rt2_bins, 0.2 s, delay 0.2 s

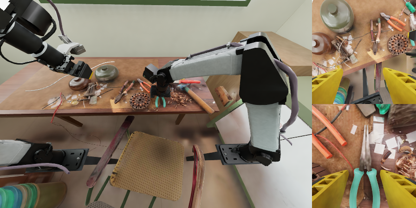R 342 -45 17, 36 1 -93, 2 -100 0, 65. L 312 315 206, 33 -15 -93, -33 -94 3, 85. Camera -22 -3 459, 56 -3 -83, -3 -100 1

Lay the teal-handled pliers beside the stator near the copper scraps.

0 120 110 155 127 129 128 76 128 128 128 128 128 128 24
